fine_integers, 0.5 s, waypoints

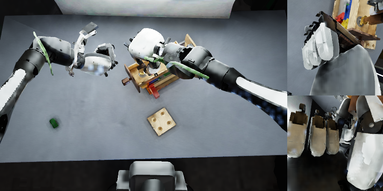R 478 24 138, -34 44 -83, -77 -63 -1, 11, tips 38 90 67, 40 54 73, 25 72 4, 39 72 -9, 55 69 -26. L 577 180 93, 59 16 -79, -40 -79 -46, 89, tips 21 -129 73, 28 -14 77, 17 -69 6, 32 -69 -7, 46 -70 -20. Camera 155 8 867, 29 2 -96, 0 -100 -2
47798,2449,13773,-25110,11858,7571,1084,3842,8975,6699,4008,5372,7270,2505,7232,408,3947,7228,-865,5453,6884,-2555,57749,17958,9261,-25734,7759,-7856,8909,2097,-12876,7250,2825,-1447,7667,1747,-6876,594,3159,-6903,-743,4588,-6973,-2045

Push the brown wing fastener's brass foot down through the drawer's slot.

47640,2399,12978,-25119,11887,7611,0,3845,8980,6698,4008,5365,7274,2505,7232,408,3947,7228,-865,5449,6883,-2559,57730,17976,9247,-25734,7757,-7852,9442,2109,-12849,7255,2834,-1488,7664,1744,-6876,591,3156,-6903,-746,4588,-6973,-2045
